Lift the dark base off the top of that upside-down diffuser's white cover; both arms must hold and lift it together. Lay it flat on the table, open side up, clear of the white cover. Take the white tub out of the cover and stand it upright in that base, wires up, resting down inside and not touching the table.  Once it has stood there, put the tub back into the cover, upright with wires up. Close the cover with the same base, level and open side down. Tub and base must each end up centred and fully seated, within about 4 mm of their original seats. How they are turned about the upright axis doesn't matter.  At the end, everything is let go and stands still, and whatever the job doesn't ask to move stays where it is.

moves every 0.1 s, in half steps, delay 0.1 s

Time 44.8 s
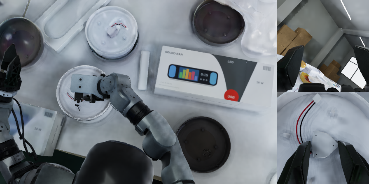C578 R460721304437578508510498600035e514673263 L427669319540447575544439434069e426695242

R506506499
R506504499
R506506499
R506506499
R504504500
R504504500
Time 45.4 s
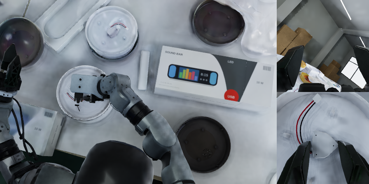C578 R460721304438578508510498600035e514673263 L427669319540447575544439434069e426695242

R504504500
R504504498
R504504498
R504502498
R504504500
R504504500
R504504500
R502504499
R502504499
R504502498
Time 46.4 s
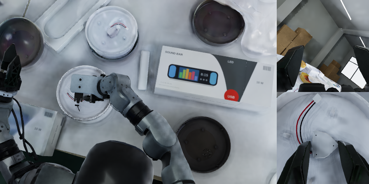C578 R460721304438578508509498600035e514673263 L427669319540447575544439434069e426695242

R504502498
R500496500
R496490502501498497490
R497484504500498496490
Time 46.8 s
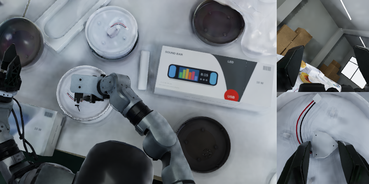C578 R460721304438578508510498600035e514673264 L427669319540447575544439434069e426695242

R496480502499498494490
R495472503499500494490
R493466504499498494490
R488460504
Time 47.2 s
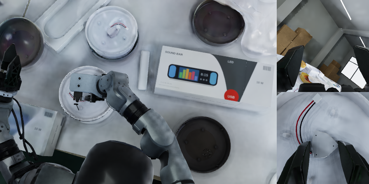C578 R462720303445583506511501599035e512670264 L427669319540447575544439434069e426695242

R488460504
R485464501505496504490
R483464502505496504490
R481470503506496506490
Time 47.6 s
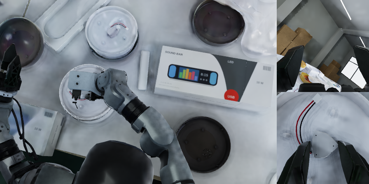C578 R463717304448585505511501599035e512668265 L427669319540447575544439434069e426695242

R481476503504496507490
R484478504505496509490
R484480504504496507490
R481480503507494508490
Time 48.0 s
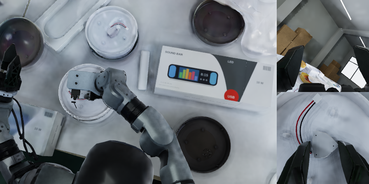C578 R463716304448585505512501599035e512668265 L427669319540447575544439434069e426695242

R483482502506496506490
R488484502506496506490
R492488502
R497494504
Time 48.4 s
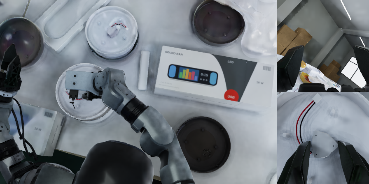C578 R461714304446584506510500600035e512667265 L427669319540447575544439434069e426695242

R496498502
hold
hold
hold
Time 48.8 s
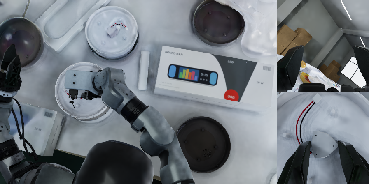C578 R461714304445583506509499600035e512667265 L427669319540447575544439434069e426695242

hold
R499484498
R497468499499498498490
R499450498
R502442499
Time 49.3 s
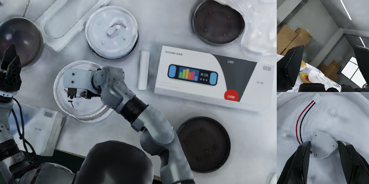C578 R460710304445583507509498600035e512665266 L427669319540447575544439434069e426695242

R504438495
R504434495
R530450484496504502490
R556468474496508502490
